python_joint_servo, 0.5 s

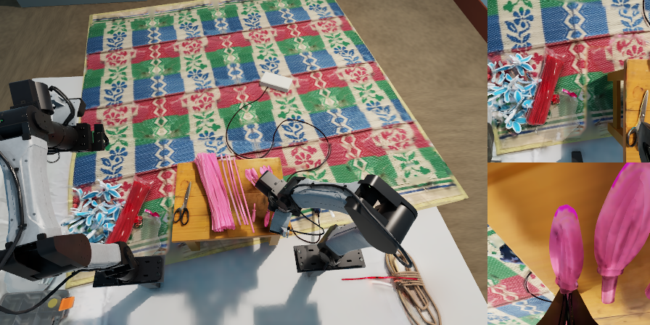R joints 45 79 30 -33 17 -118, 182 -196 271, 30 -11 -95, 31 95 -1, 4. L joints 12 78 97 -83 6 11, 279 355 573, 46 0 -89, 1 -100 0, 98. Camera -174 -44 1186, 51 -2 -86, -7 -100 -1
right.servo_j([0.786, 1.379, 0.526, -0.576, 0.293, -2.054])
right.gripper.move(0.004)
left.servo_j([0.217, 1.356, 1.701, -1.449, 0.098, 0.184])
left.gripper.move(0.098)

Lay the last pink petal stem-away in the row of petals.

right.servo_j([0.784, 1.359, 0.544, -0.612, 0.292, -2.055])
right.gripper.move(0.019)
